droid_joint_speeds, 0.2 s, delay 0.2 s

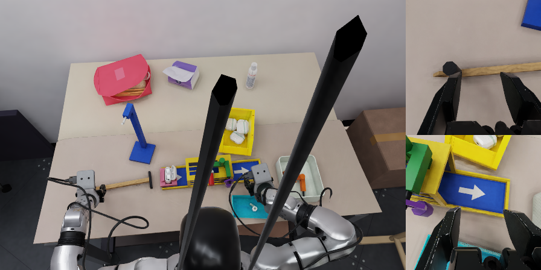R joints -75 -94 87 -36 103 9 -35, 296 -173 92, 70 12 -71, 22 -97 6, 47. L joints 6 87 13 -1 -87 43 6, 290 353 90, 70 10 -71, 7 -100 -7, 44. Camera -49 21 1004, 49 -3 -87, -5 -100 1

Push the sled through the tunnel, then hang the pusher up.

[-0.01, 0.08, -0.01, 0.01, 0.12, -0.07, -0.14, 0.42, -0.01, -0.07, -0.09, 0.23, 0.13, -0.14, -0.29, 0.49]
